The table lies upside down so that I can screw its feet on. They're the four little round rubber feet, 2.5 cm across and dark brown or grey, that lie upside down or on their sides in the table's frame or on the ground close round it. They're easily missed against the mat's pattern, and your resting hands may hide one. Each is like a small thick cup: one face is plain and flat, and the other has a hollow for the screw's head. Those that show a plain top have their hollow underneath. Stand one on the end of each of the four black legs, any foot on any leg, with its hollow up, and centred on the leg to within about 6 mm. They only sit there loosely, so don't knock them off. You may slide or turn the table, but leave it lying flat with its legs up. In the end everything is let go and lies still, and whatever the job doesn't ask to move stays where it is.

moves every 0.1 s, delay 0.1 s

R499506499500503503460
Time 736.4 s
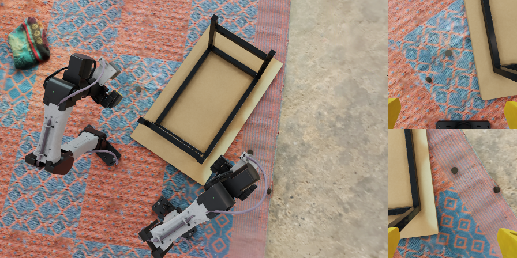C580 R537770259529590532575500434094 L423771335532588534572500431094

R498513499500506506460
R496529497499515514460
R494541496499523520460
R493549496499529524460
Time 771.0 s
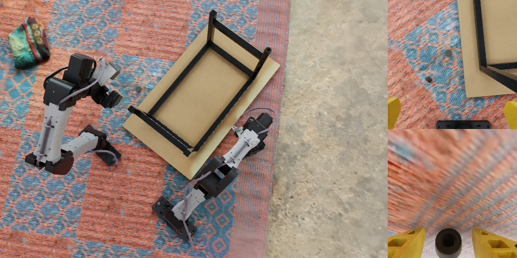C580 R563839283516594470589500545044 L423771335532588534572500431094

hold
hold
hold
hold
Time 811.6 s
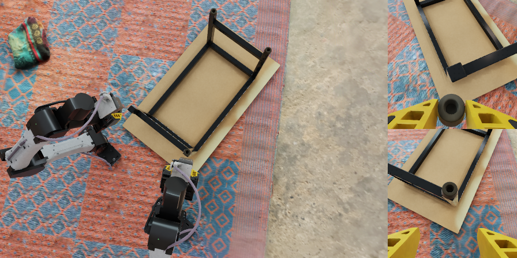C580 R494758261516574566597499478055 L434764313562571534546502411023

L501498499
hold
hold
hold
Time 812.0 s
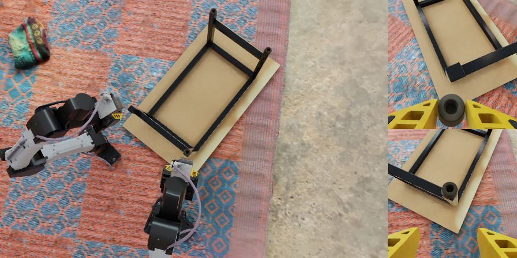C580 R494758261516574566597499478055 L435764313562571533546502411023

L503498502502500497490
L507498503503499494490
L510501504504499491490
L512504505505499490490
L511507506506498490490
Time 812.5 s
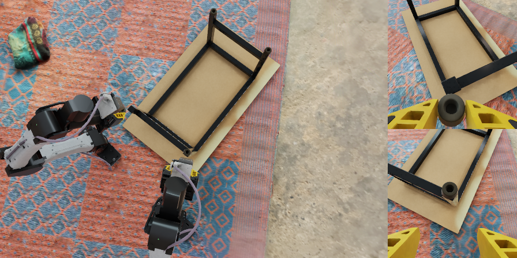C580 R494758261516574566597499478055 L439762314570562535544501410023

L510508506506498490490
L506510507506497490490
L505511507506496490490
L502513505505497492490
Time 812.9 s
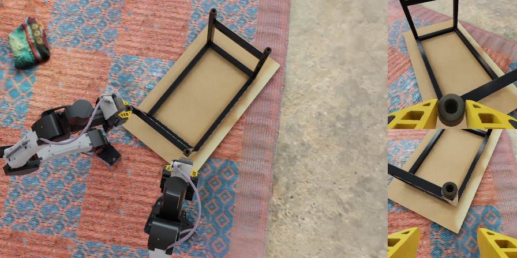C580 R494758261516574566597499478055 L445763315580545540544501410023

L500514505504497494490
L499514505503497496490
L499513504502497497490
L498512504501498499490
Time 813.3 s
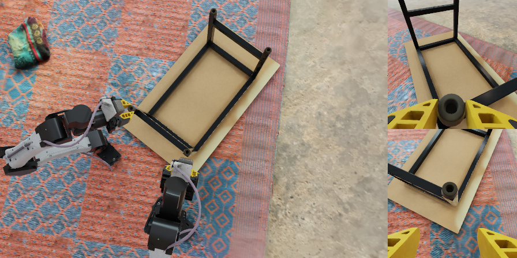C580 R494758261516574566597499478055 L446767316583537542545501411023

L498510504
L498507503
L498505502
L498504502
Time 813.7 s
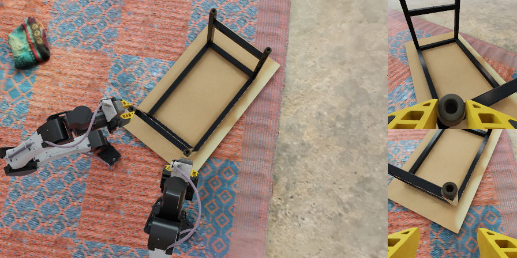C580 R494758261516574566597499478055 L446768316583537542545501411023

L498504502
L499504502
L499503502
L499502502
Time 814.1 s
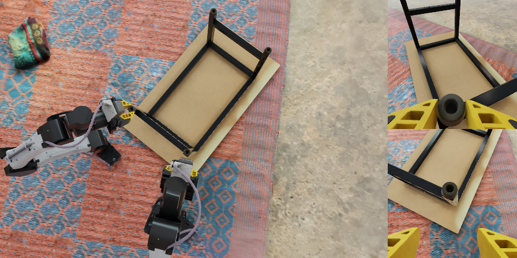C580 R494758261516574566597499478055 L445769316583537542546501411023

hold
hold
hold
hold
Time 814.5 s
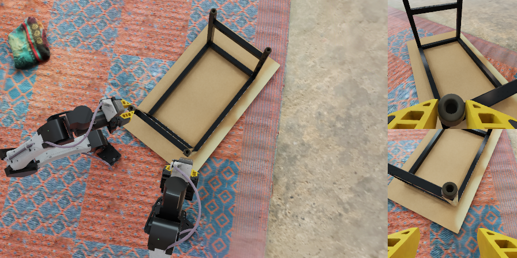C580 R494758261516574566597499478055 L445769317582537543547501411023

L500500499501500500534
L500500499501500500534
L500500500500499500520
hold
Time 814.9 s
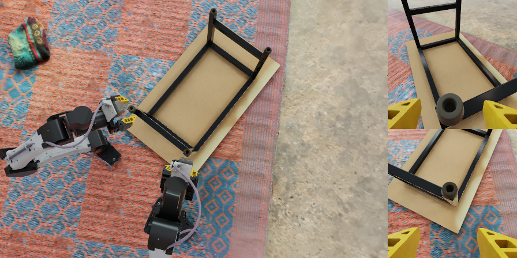C580 R494758261516574566597499478055 L445769316582537543546501411056

hold
hold
hold
hold
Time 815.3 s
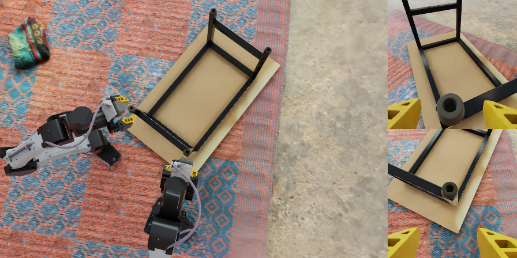C580 R494758261516574566597499478055 L445769317582537544546502411056

hold
hold
L499494499
L498488499499501502500
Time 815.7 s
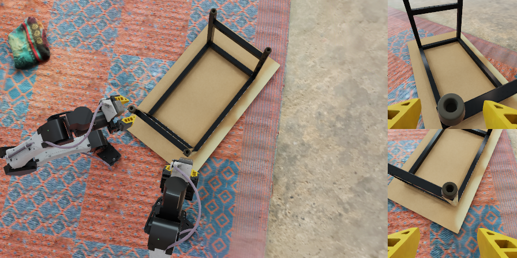C580 R494758261516574566597499478055 L445769317582537544547501412056

L493479497496501508500
L491469494494501512500
L489464493493501514500
L488465492492501514500
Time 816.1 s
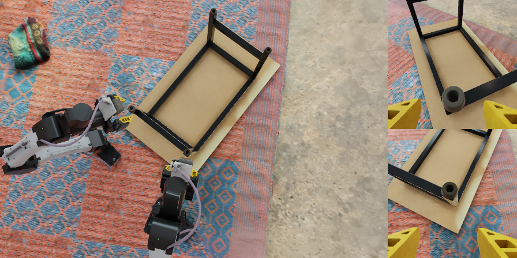C580 R494758261516574566597499478055 L441764315574554541547502412056

L490470493493501512500
L492474494494501509500
L495481495496501505500
L497485496497501502500
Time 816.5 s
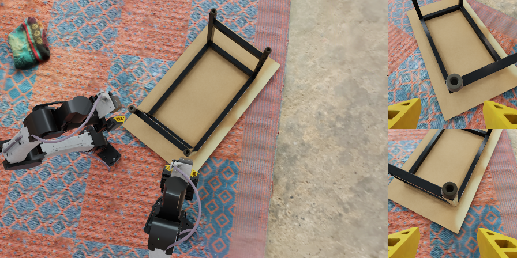C580 R494758261516574566597499478055 L437756313565567536546503411056

L498490497
L499493497
L499495498
L499495498
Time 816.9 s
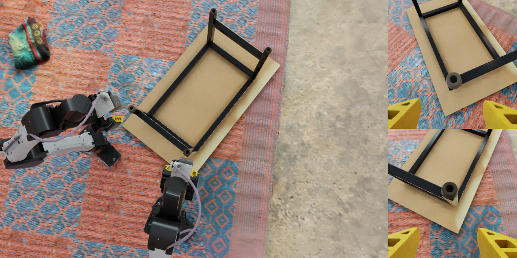C580 R494758261516574566597499478055 L436755312564568536546503411056

L499495498
L499495498
L500497499
hold
hold
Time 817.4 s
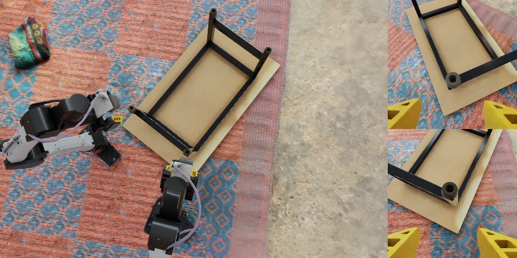C580 R494758261516574566597499478055 L436754312565568535546502411056

hold
hold
hold
hold
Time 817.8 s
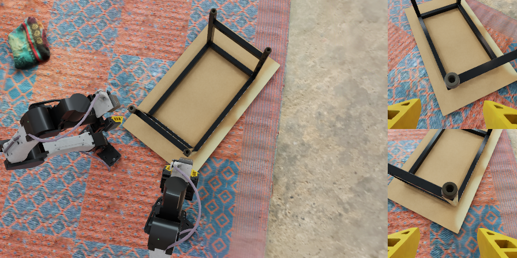C580 R494758261516574566597499478055 L436754312565568535546501411056

hold
hold
hold
hold
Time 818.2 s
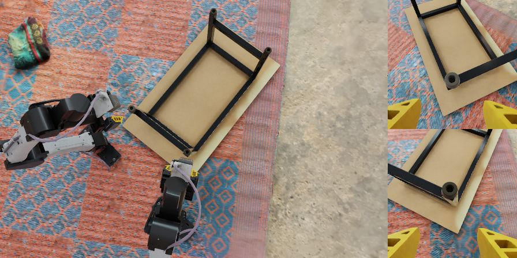C580 R494758261516574566597499478055 L436754312565568535546501411056

hold
hold
hold
hold
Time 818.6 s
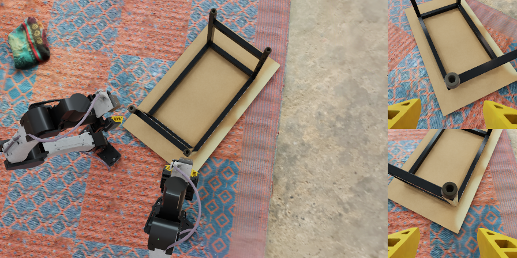C580 R494758261516574566597499478055 L436754312565568535546502411056

hold
hold
hold
hold
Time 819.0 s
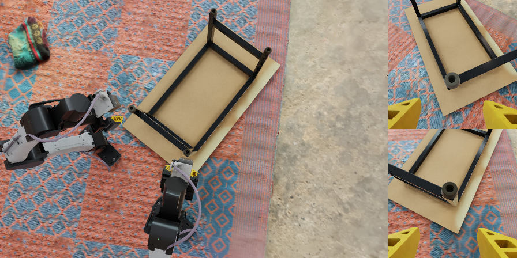C580 R494758261516574566597499478055 L436754312565568535546502411056

done
